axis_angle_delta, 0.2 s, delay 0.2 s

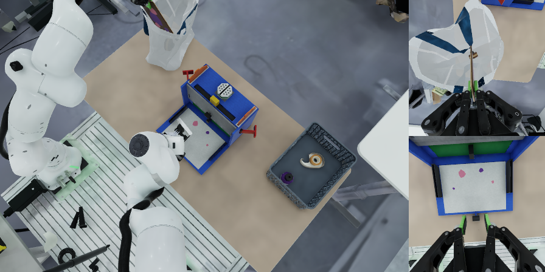R 385 16 90, 35 -1 -94, -2 -100 0, 44. L 709 465 286, 10 -1 -99, -99 -10 -10, 6. Camera 255 -259 1183, 21 20 -96, 68 -73 0

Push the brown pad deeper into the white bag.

right position: -2.2 -0.1 -1.6; rotation: -0.05 -1.00 0.02 0.8; gripper: 4.4
left position: 0.0 0.0 0.0; rotation: 0.83 0.19 0.52 0.1; gripper: 0.0
